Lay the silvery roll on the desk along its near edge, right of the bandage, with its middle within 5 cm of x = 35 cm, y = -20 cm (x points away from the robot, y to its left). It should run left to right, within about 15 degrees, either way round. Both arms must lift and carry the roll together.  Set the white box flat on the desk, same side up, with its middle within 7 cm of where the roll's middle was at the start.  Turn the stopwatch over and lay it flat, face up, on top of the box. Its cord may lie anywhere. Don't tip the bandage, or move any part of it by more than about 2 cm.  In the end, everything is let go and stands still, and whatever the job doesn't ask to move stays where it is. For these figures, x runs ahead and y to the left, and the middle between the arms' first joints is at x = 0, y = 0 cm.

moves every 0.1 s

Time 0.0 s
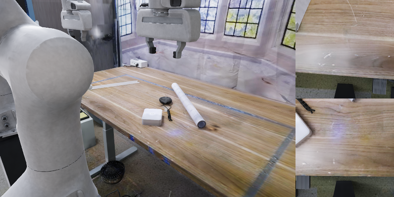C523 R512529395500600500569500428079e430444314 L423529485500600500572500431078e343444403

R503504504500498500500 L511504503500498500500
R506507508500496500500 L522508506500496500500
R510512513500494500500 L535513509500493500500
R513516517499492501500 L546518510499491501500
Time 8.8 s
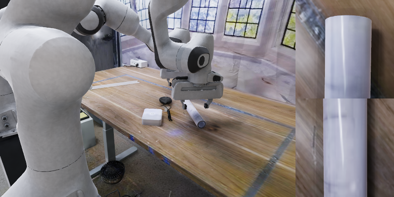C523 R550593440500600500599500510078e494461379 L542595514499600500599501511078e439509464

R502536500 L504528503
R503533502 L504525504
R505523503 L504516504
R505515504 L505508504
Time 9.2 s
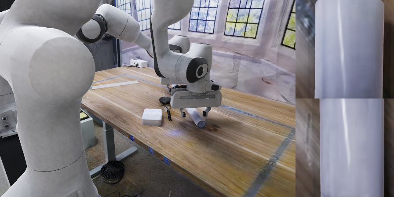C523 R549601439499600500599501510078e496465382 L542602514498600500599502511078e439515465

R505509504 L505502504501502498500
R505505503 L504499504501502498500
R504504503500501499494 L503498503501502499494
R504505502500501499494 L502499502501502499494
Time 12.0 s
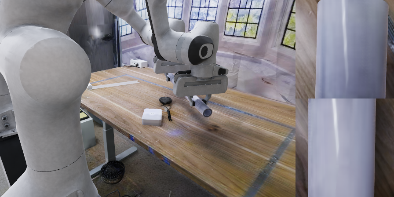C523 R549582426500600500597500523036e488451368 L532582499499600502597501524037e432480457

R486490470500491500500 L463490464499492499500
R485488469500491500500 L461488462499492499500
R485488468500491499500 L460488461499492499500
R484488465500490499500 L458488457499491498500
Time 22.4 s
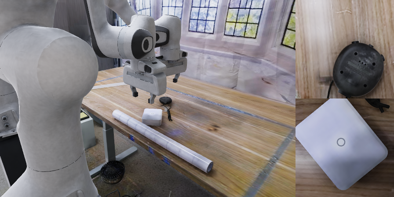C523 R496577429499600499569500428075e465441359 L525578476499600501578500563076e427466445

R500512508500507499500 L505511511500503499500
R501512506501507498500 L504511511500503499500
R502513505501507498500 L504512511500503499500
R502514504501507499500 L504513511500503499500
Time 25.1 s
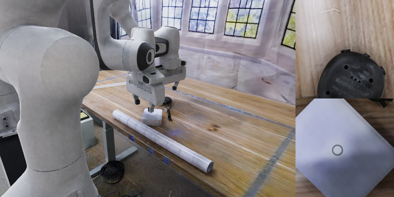C523 R497587431500600500561500421075e472445368 L525589480499600500580500560076e432473447

R502520502 L500523505
R501517503 L501517505
R501515502 L500514504
R500516501 L499514504
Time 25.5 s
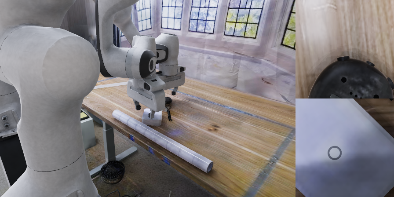C523 R497594431500600499560500420075e476449373 L524597482499600500580500561076e434477449

R500515501 L499514504
R500514501 L499514503
R500512501 L500512503
R501508502 L500508502
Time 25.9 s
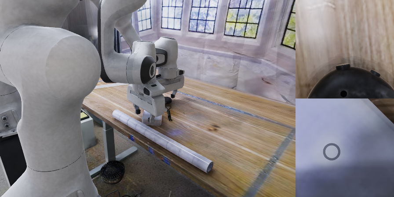C523 R497598431499600499560500420075e478451376 L523600483499600500580501561076e435479449

R501506502 L500507502
R501506502 L500507502
R500507501 L500508502
R500507501 L500508502
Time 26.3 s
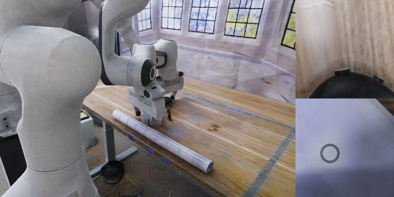C523 R497600431499600499560500420075e479452378 L523603483499600500580501561076e436481450

R500505501 L500506502
R500502502 L501503502
R501500502
R501499502
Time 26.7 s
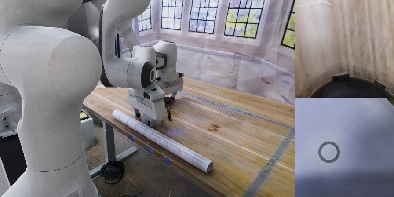C523 R497601431499600499560500420075e479453380 L523604483499600500580500561076e436481450

R501498501
R501498501
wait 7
L500500499500500500494
L500500499500500500494
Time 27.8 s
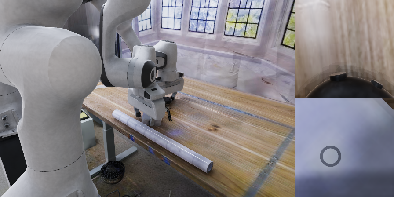C523 R497601431499600499560500420075e479453380 L523604484499600500580500560074e436482450

L500500499500500500489
L500500499500500500489
L500500499500500500489
L500500499500500500489
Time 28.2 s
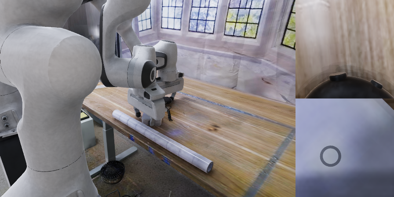C523 R497601431499600499560500420075e479453380 L523604484499600500580500560066e436482450

L500500499500500500494
L500500499500500500494
L500500499500500500494
L500500499500500500504
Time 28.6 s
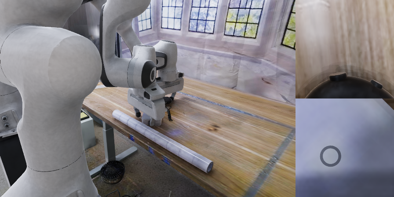C523 R497601431499600499560500420075e479453380 L523604484500600500580500560066e436481450

L499492500
L499483500
L494470506
L488458512
L484456513
L480455515497503495500
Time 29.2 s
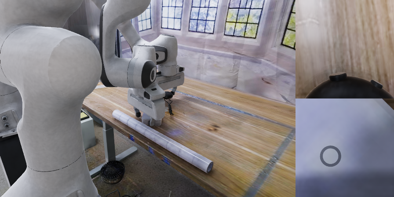C523 R497601431499600499560500420075e479453380 L524596487502600501580498560066e434478451

L478457516495507488500
L477460517493509482500
L476462517492510479500
L476462517492511479500
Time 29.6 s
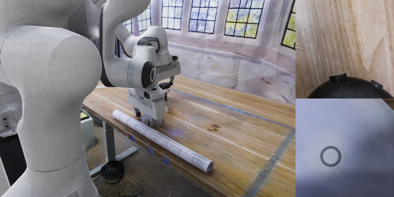C523 R497601431500600500560500420075e479453380 L522587495520598494583487553066e426471457

L478461515492512478500
L480461512492512478500
L481461509493512478500
R504500502 L481463505493512478500
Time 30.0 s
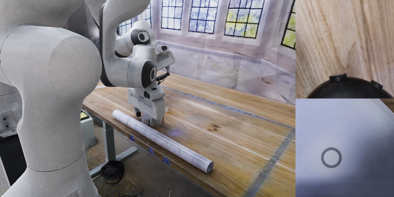C523 R497601431500600500560500420075e479453379 L519578501541589481584471546066e414466469

R508501504 L481465501494512478500
R514504510 L480467496494512478500
R519507515 L479469492494512478500
R524509522 L479472487494512478500
